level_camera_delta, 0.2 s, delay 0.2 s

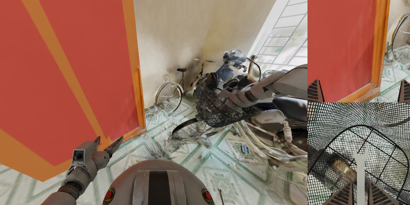R 439 402 496, -14 84 52, 76 -24 60, 22. L -241 432 301, -1 35 94, 100 0 1, 119. Base. Camera 978, 0 54 84, 100 0 0

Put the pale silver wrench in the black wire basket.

R500501499499500500514 B500500500
